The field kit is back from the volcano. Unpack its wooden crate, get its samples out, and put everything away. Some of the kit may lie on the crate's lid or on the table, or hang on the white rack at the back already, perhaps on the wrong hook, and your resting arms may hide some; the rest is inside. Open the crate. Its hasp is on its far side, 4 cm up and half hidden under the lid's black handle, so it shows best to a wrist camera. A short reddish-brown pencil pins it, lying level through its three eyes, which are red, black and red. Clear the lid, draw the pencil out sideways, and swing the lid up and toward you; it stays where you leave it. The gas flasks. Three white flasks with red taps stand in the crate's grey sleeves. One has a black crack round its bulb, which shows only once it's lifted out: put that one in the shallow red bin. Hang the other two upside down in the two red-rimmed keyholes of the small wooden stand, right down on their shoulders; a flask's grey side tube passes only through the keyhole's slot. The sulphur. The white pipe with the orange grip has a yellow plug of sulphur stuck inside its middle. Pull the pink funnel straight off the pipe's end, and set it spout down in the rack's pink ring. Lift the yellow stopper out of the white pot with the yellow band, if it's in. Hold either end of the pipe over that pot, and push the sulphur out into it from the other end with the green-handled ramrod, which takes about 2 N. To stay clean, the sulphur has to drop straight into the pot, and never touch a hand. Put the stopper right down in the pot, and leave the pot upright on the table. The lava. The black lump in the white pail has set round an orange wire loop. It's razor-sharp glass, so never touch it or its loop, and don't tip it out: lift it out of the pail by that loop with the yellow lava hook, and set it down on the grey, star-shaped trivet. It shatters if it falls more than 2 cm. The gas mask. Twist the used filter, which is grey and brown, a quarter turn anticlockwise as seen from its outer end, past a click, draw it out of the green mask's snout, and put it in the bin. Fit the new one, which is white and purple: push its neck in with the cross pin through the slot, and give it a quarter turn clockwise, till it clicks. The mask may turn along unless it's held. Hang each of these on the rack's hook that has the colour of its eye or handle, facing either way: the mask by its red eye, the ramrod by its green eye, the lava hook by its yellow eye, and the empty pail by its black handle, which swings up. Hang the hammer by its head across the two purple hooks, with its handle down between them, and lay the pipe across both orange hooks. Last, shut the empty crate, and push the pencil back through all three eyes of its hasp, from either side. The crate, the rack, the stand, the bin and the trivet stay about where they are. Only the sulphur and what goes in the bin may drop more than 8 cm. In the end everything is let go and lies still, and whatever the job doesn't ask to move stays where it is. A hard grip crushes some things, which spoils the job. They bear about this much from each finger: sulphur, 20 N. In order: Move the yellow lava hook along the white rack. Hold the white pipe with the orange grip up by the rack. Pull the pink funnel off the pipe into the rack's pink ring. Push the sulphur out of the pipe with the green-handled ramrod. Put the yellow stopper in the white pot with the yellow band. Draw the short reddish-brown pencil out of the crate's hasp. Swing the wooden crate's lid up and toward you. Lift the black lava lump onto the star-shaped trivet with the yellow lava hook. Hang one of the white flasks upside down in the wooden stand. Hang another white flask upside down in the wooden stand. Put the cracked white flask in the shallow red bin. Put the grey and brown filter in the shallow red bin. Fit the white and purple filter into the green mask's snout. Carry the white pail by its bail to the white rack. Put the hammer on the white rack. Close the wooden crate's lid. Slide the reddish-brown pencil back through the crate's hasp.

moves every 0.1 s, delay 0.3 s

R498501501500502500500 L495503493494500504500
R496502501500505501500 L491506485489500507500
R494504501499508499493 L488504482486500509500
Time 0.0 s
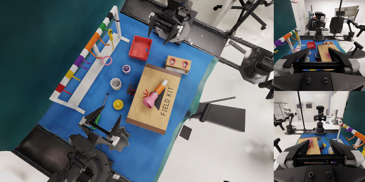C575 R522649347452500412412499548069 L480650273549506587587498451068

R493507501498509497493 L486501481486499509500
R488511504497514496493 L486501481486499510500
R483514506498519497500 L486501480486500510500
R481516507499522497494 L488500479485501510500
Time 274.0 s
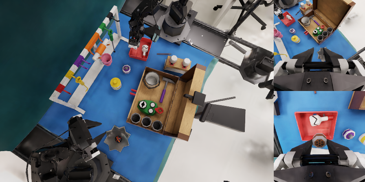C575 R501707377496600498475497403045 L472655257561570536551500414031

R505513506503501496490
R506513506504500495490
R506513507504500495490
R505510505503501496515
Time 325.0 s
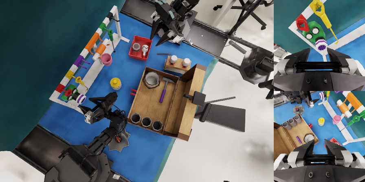C575 R520656348443571459441500580034 L440687289413518546547559566059

hold
hold
hold
hold
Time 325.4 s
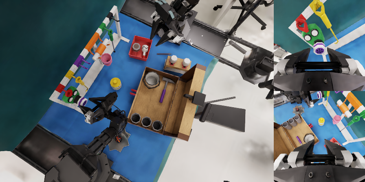C575 R520656348443571459441500580034 L440687289413518546547559566059

hold
hold
hold
hold
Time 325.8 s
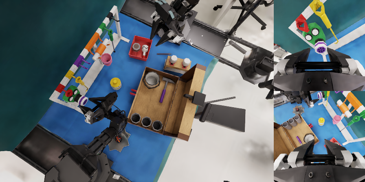C575 R520656348443571459441500580034 L440687289413518546547559566059

hold
hold
hold
hold
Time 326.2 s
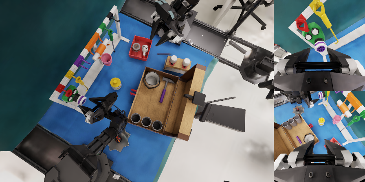C575 R520656348443571459441500580034 L440687289413518546547559566059

hold
hold
hold
hold
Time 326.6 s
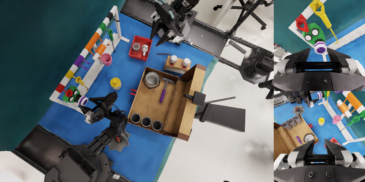C575 R520656348443571459441500580034 L440687289413518546547559566059

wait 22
R492488493493498505500 L512497495
R484476486487496510500 L522495488
R480467482483495514500 L531493485
R479465483483495515500 L534492485500501499500
R483463484484493515500 L527487485498506493500
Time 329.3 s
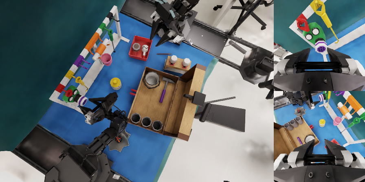C575 R520655347443570456439500580034 L440687288413518545546559566059

R486463485485493515500 L520482484497510487500
R490462485486492516500 L515478483497513483500
R493461485487490516500 L513479482496514483500
R497461485488489516495 L514479482496515483500
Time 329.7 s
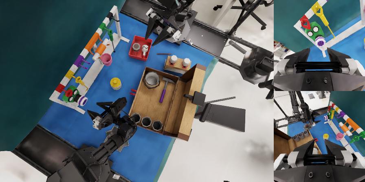C575 R514640339437545437431505572034 L451684282415521549551558563059

R500461486488488516495 L515479483496515483500
R505461485490487516500 L515480483496515483500
R508461485491486516500 L515480483496515484500
R512464485492485516500 L515480483496515484500
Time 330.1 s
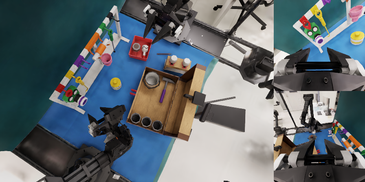C575 R512628333440523423422502562031 L456676276431540560572548551059

R514468484494485516500 L516480483496516484500
R516472484496484516500 L517478483496516483500
R518475483498483515500 L518477484496516483500
R519481484499483514500 L519476484496516483500
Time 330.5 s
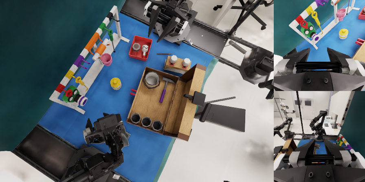C575 R516616327453504412412490546030 L460669269451555568587534535059

R520485484501483514495 L520475484496516483500
R520491484503483513495 L520474484497516483500
R520494485504482512500 L520474484497516483500
R519499486506483511500 L515481490498511489500
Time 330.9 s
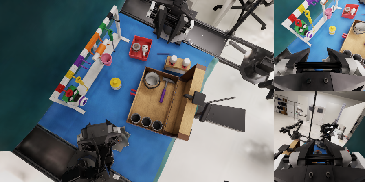C575 R524609321474496404407474526029 L464662263476566571597517518059

R517503487507483510500 L511488496500506495500
R516507488509483509500 L508494500500503498500
R515510488510484508500 L507495501
R512513490511485507500 L506495502
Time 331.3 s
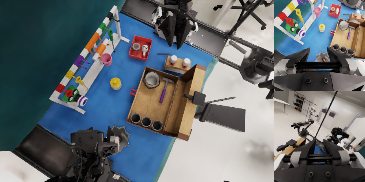C575 R532609315497501400410457502025 L468656258497571571600501504059

R511515491512485507500 L506495502
R507519492513485506495 L505496502
R505521493513486506495 L503498501
R501522495514487505500
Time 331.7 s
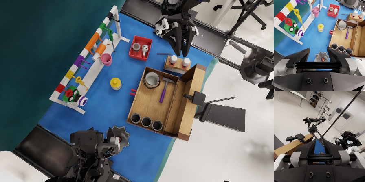C575 R539616311518517403418448476025 L469656258499571571600499502059

R500523496515487504500
R498524497516488504500
R496525498516489504500
R493526499517490504500
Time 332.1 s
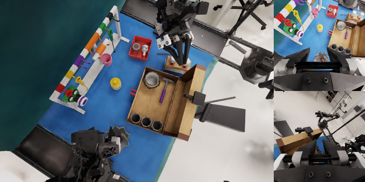C575 R542626308534537413430448451020 L470655258500570571600499501059

R492527499517490503500
R490527500517490503500
R489527500518491503500
R488527501518492504500
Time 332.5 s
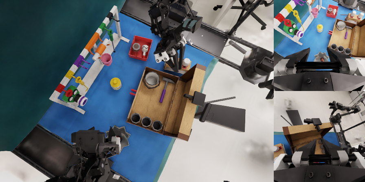C575 R541638308543558431443458429020 L470655258500570571600499501059

R487527501518492504500
R488527500518492504500
R488527500519492504500
R489528500519492504500
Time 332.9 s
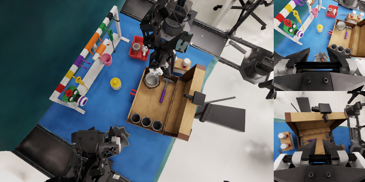C575 R537649308546574450453472416020 L470655258500570571600499501059

R487527500519493504500
R487528499519494505500
R487528498518494505500
R488528498518493506500
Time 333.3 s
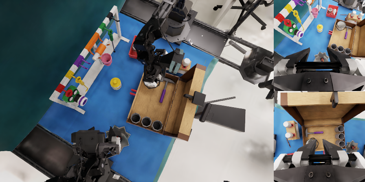C575 R531662309545586476463493407020 L470655258500570571600499501059

R487529497518494506500
R488530497519494507500
R489530496519495507500
R491531496518495508500
